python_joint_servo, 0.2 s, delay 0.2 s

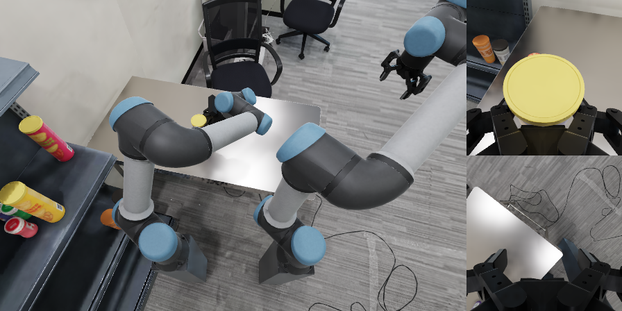R joints -225 -85 65 -70 -90 17, 452 -512 514, 0 0 -100, -88 -47 0, 85. L joints -219 -64 95 -81 -56 -146, 535 167 166, -6 77 -64, 100 7 0, 62. Camera -160 -2 1124, 49 1 -87, 2 -100 0
right.servo_j([-3.926, -1.485, 1.138, -1.225, -1.571, 0.295])
right.gripper.move(0.085)
left.servo_j([-3.824, -1.125, 1.660, -1.420, -0.977, -2.544])
left.gripper.move(0.062)

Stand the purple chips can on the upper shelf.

left.servo_j([-3.824, -1.154, 1.637, -1.368, -0.977, -2.545])
left.gripper.move(0.022)
